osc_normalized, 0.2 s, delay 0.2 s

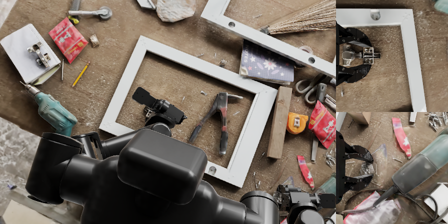R 110 -445 13, 1 -1 -100, -96 -26 -1, 40. L 281 109 19, 8 29 -95, 96 -27 0, 51. Camera 53 -17 1525, 16 5 -99, 28 -96 0

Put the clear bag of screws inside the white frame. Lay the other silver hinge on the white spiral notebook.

[0.011, -0.003, -0.002, 0.000, 0.000, 0.000, 1.00, 0.000, 0.000, 0.000, 0.000, 0.000, 0.000, 0.80]
